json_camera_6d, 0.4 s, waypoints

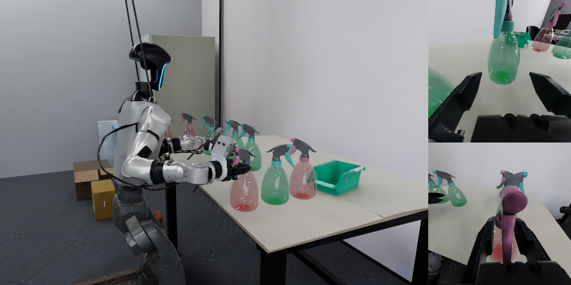R 86 70 943, 77 -3 63, 62 20 -76, 30. L 84 40 1365, 92 23 -31, -36 18 -92, 81. Camera 409, 0 -98 -22
{"right": {"position": [0.086, 0.070, 0.943], "rotation": [0.101, -0.980, -0.170, 0.625, 0.196, -0.756], "gripper": 0.030}, "left": {"position": [0.084, 0.040, 1.365], "rotation": [0.159, -0.956, -0.245, -0.356, 0.176, -0.918], "gripper": 0.081}}

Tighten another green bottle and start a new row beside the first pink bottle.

{"right": {"position": [0.086, 0.070, 0.941], "rotation": [0.100, -0.980, -0.173, 0.628, 0.197, -0.753], "gripper": 0.052}, "left": {"position": [0.127, 0.035, 1.348], "rotation": [0.132, -0.961, -0.245, -0.362, 0.184, -0.914], "gripper": 0.082}}
